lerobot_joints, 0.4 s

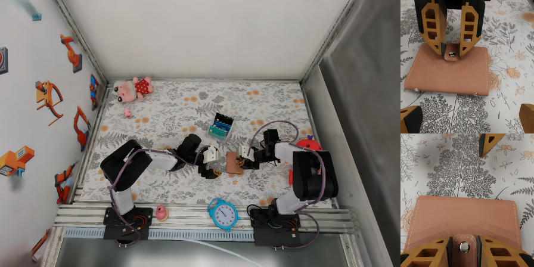R joints 2 93 38 -28 -48 -84, 242 -173 30, 5 75 -66, 100 -3 4, 21. L joints -47 108 46 22 38 25, 220 -77 50, -3 -87 -49, -100 1 4, 80. Camera -118 -12 946, 48 2 -87, 2 -100 -1
{"right_j1.pos": 2.2, "right_j2.pos": 93.1, "right_j3.pos": 38.0, "right_j4.pos": -27.8, "right_j5.pos": -48.4, "right_j6.pos": -84.3, "right_grip.pos": 22, "left_j1.pos": -47.1, "left_j2.pos": 107.9, "left_j3.pos": 45.9, "left_j4.pos": 22.3, "left_j5.pos": 38.3, "left_j6.pos": 25.4, "left_grip.pos": 86}

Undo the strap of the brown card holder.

{"right_j1.pos": 3.3, "right_j2.pos": 92.9, "right_j3.pos": 38.0, "right_j4.pos": -31.2, "right_j5.pos": -49.1, "right_j6.pos": -85.3, "right_grip.pos": 17, "left_j1.pos": -47.1, "left_j2.pos": 108.1, "left_j3.pos": 47.6, "left_j4.pos": 22.4, "left_j5.pos": 36.9, "left_j6.pos": 25.7, "left_grip.pos": 85}
